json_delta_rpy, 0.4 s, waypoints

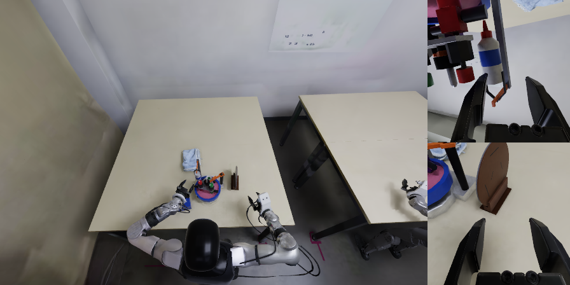R 287 -247 134, 86 35 -36, 37 -93 -1, 48. L 345 113 179, 89 -32 -33, 41 88 23, 43. Camera -65 -41 1072, 62 1 -79, 0 -100 -2

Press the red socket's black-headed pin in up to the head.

{"right": {"position": {"x": -0.1, "y": 0.1, "z": -0.1}, "grip": 0.61}, "left": {"position": {"x": -8.4, "y": 2.9, "z": 0.2}, "rotation": {"roll": 0.1, "pitch": 0.6, "yaw": -0.3}, "grip": 0.55}}
